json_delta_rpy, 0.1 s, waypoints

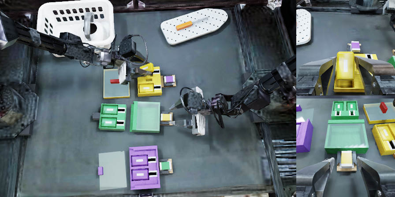R -61 -102 56, 7 81 -58, 100 -10 -2, 41. L 120 -29 64, 0 -88 -47, -100 -1 2, 33. Camera -279 -7 831, 34 -2 -94, -6 -100 0

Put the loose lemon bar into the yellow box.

{"right": {"position": {"x": 0.6, "y": 0.2, "z": -0.7}, "rotation": {"roll": 0.0, "pitch": -0.2, "yaw": 0.0}, "grip": 0.68}, "left": {"position": {"x": -0.6, "y": 1.3, "z": -6.1}, "rotation": {"roll": -0.1, "pitch": -0.9, "yaw": 0.3}, "grip": 0.00}}
